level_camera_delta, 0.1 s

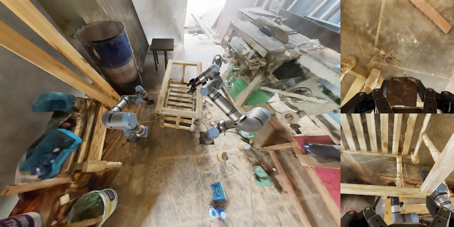R 168 733 686, -61 79 1, -3 -1 -100, 87. L -296 1058 759, 15 98 12, -41 -4 91, 62. Camera 1390, -1 87 49, 100 1 0

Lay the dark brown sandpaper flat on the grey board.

R500500500500500500501 L501473502501503500490
